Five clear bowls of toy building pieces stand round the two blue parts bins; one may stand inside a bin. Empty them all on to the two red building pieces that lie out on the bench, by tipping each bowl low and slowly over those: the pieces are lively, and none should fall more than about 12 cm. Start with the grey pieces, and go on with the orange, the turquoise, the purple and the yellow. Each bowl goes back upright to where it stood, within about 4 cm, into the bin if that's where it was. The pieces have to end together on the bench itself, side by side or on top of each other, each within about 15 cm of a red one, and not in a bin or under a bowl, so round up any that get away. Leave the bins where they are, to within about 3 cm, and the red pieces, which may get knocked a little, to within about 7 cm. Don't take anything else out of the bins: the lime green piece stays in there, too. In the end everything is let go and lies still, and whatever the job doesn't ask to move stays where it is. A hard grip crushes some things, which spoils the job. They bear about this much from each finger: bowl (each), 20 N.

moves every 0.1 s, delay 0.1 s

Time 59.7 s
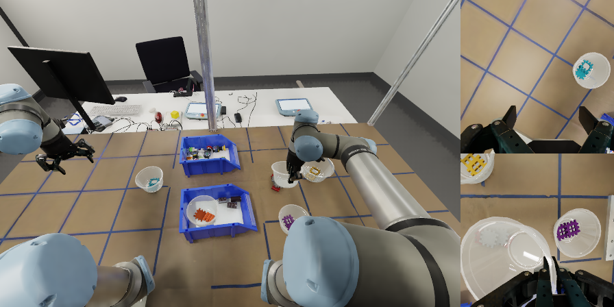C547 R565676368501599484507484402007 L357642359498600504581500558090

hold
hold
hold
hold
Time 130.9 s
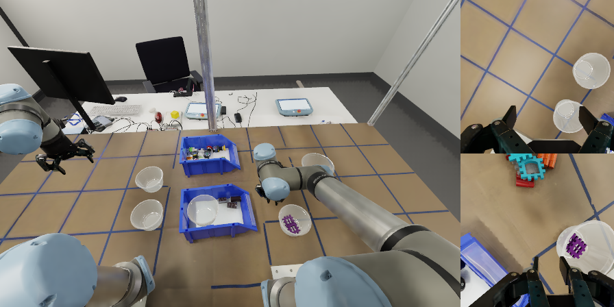C547 R548697352525596490586473457034 L357642359498600504581500558090

R512503486
R506501493
R503501497
hold
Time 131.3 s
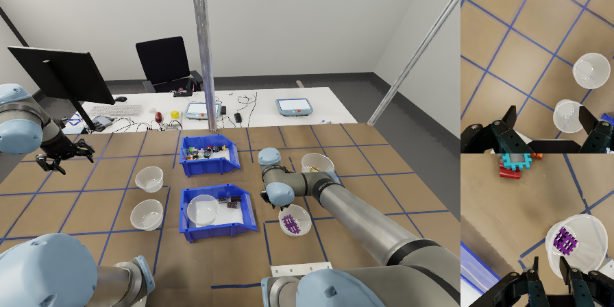C547 R552698347526596487586471458034 L357642359498600504581500558090

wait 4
R501505500
R503511499
R505517499
R506520498
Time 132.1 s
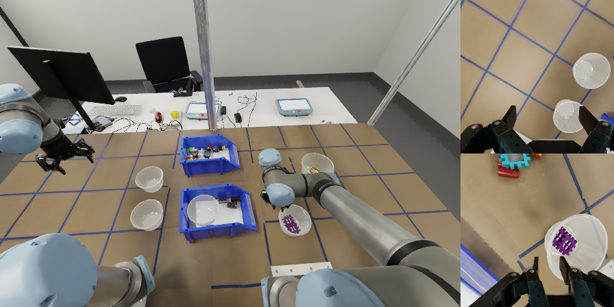C547 R553699347526596487586471458034 L357642359498600504581500558090

R506519498
R506520498
R506520497
R506522497
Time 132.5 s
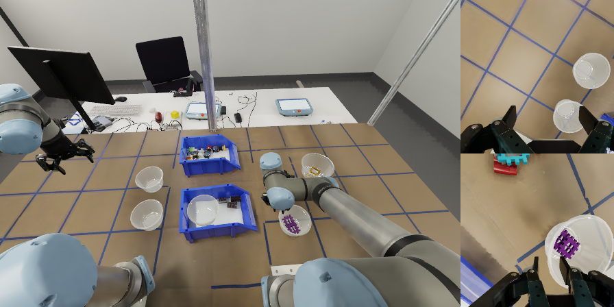C547 R554703346526596487586471458034 L357642359498600504581500558090

R506523497
R506520497
R506520497
R506521497
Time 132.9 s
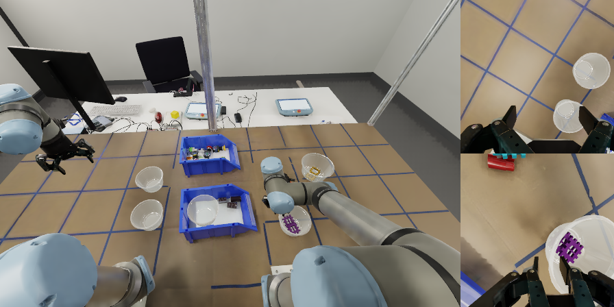C547 R556708346526596487586471458034 L357642359498600504581500558090

R506522497
R506523497
R505520497
R505518497
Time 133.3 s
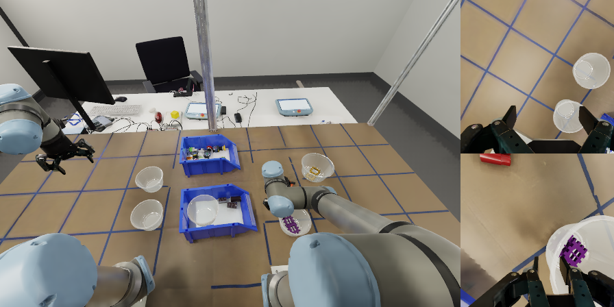C547 R557714345526596487586471458034 L357642359498600504581500558090

R504517497
R503514498500500500473
R503511498500500500473
R502508499500500500473
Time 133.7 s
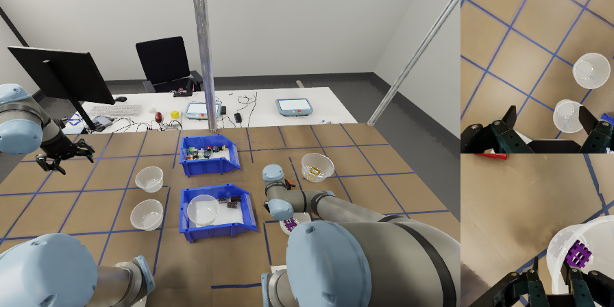C547 R558718344526596487586471458034 L357642359498600504581500558090

R502506499
R501500499500500500489
R500496500
R500489500
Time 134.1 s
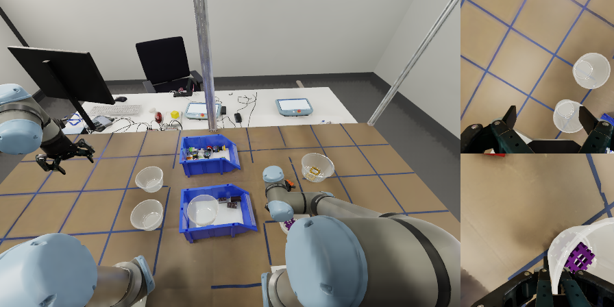C547 R559719344526596487586471458007 L357642359498600504581500558090

R500483500
R500478501
R500476501
R500475501
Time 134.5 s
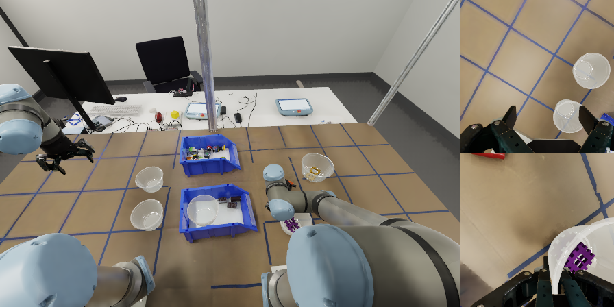C547 R559716344526596487586471458007 L357642359498600504581500558090

R500477501
R500483501
R500489501
R500493501
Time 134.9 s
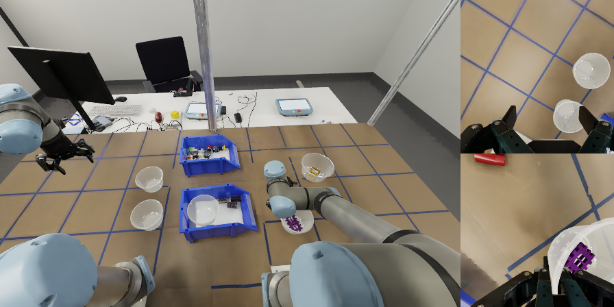C547 R559711344526596487586471458007 L357642359498600504581500558090

R500496501
R500498501
R500498501
hold
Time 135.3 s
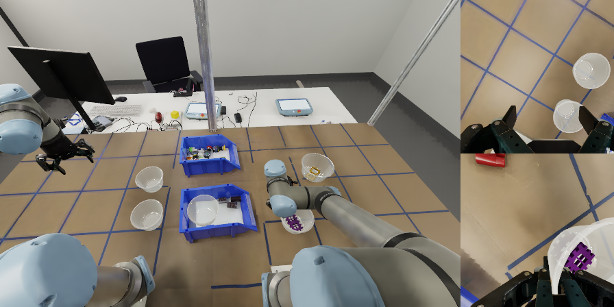C547 R559710344526596487586471458007 L357642359498600504581500558090

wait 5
R499501501499499500500
R499500502498497501500
R498498504496494502500
R497497507493491504500
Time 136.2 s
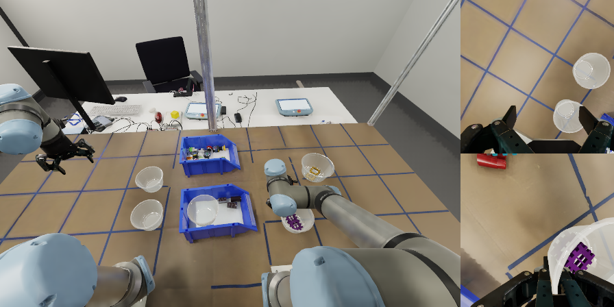C547 R559709344526596487586471458007 L357642359498600504581500558090

R496495510491487506500
R495493512489483509500
R494491515487479511500
R493488517485476513500
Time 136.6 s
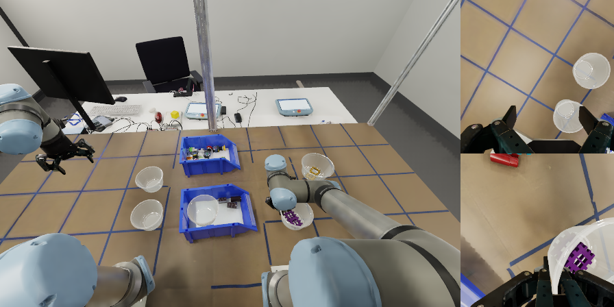C547 R558708346523596483591473469007 L357642359498600504581500558090

R493486519484473516500
R492484521483471518500
R492482522483469520500
R492480523483468523500
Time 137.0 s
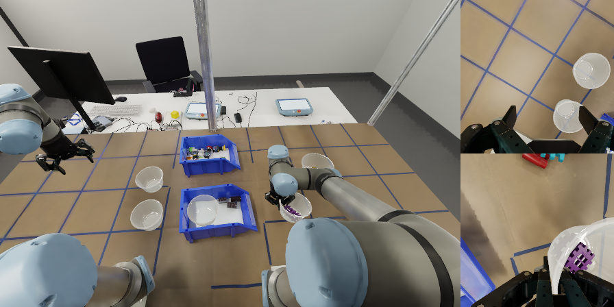C547 R556705351516595475598482493007 L357642359498600504581500558090

R492477524483467525500
R492475525484466527500
R492474525485466528500
R492472525487467530500
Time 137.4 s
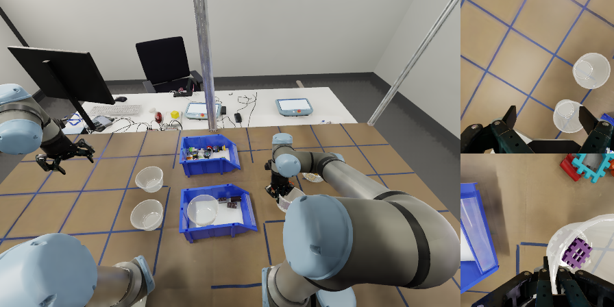C547 R554699357506593464598502522007 L357642359498600504581500558090

R493472525488468531500
R493471524490469532500
R494470524491471532500
R494470523493472532500
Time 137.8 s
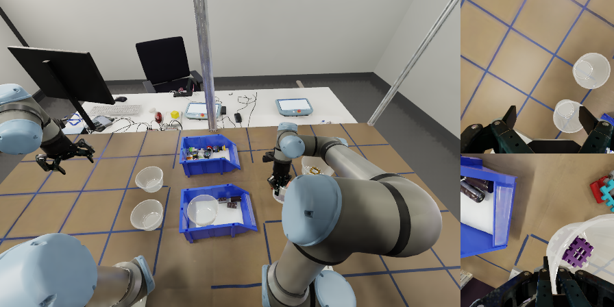C547 R552692363494589454584529545007 L357642359498600504581500558090

R495471522495474531500
R496472521496477530500
R496474519497479528500
R497476517498482525500
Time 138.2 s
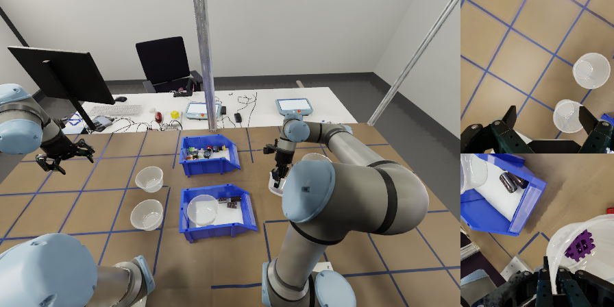C547 R551685368482583447562551560007 L357642359498600504581500558090

R497479515499485522500
R498482513500487519500
R498486511500490515500
R499490508500493511500
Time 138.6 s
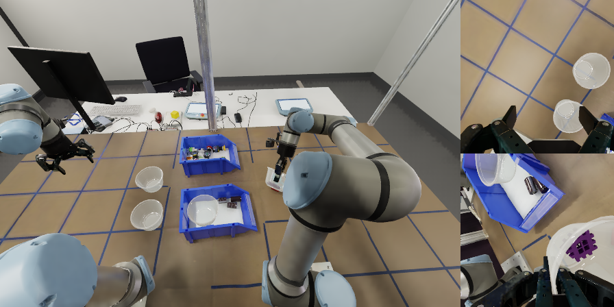C547 R550680372474578443542562566007 L357642359498600504581500558090

R499494505500496507500
R500497503500498504500
hold
hold
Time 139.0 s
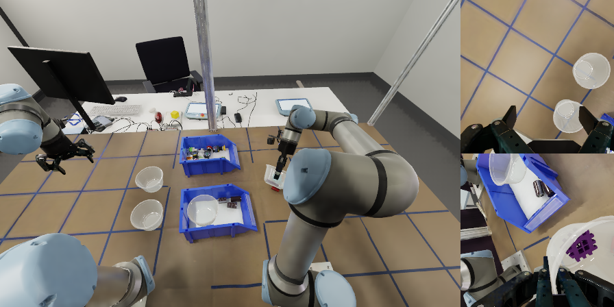C547 R550678373472576442534565568007 L357642359498600504581500558090

hold
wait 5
R500501501496500502500
R501501502492500504500
R502503505485500508500
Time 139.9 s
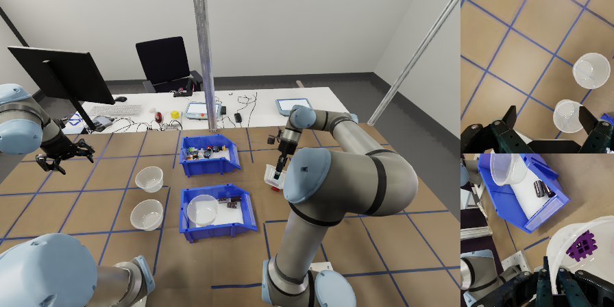C547 R550678374471575441534566567007 L357642359498600504581500558090

R504504507479500511500
R505507510475500513500
R506509511473500514500
R506506512473500514500
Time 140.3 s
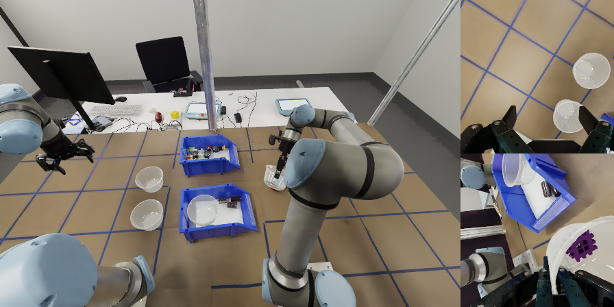C547 R551679375465563430528578556007 L357642359498600504581500558090

R506502512474500514500
R506500512476500513500
R506498512477500512500
R506499511480500510500
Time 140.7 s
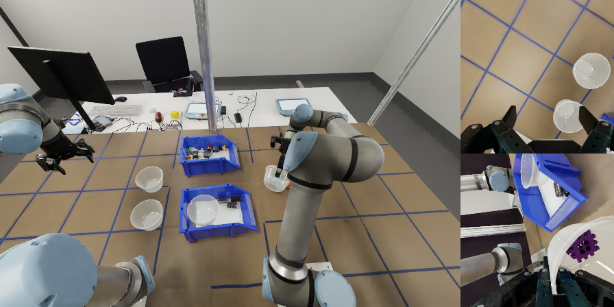C547 R552680378460542419518591537007 L357642359498600504581500558090

R505499510481500509500
R505500510483500509500
R505501509484500508500
R505502509484500508500
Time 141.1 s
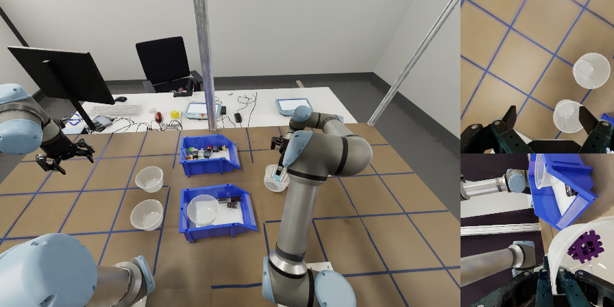C547 R554680381457524413511597522007 L357642359498600504581500558090

R505503509484500508500
R504503509484500508500
R504502509484500508500
R504501509485500508500
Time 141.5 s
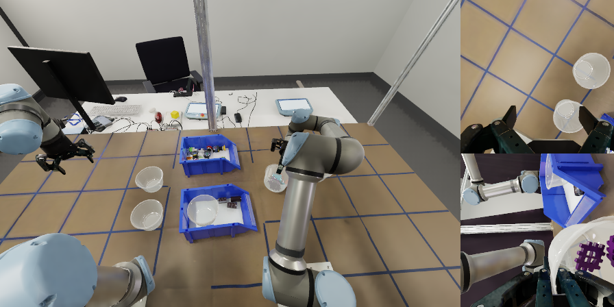C547 R555680383456510411504600509007 L357642359498600504581500558090

R505500509485500508500
R505497510484500508500
R506493510483500509500
R506491510483500509500
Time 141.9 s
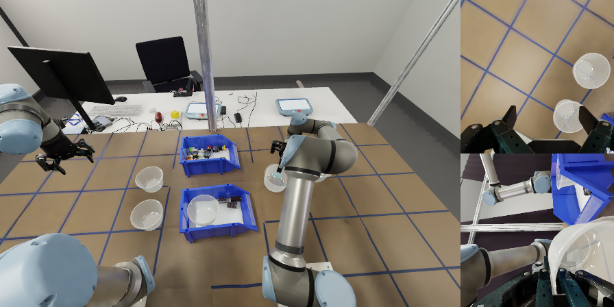C547 R556680385455495411498600496007 L357642359498600504581500558090

R506489510483500509500
R505486508487500507500
R503483506491500505500
R501481501498500501500
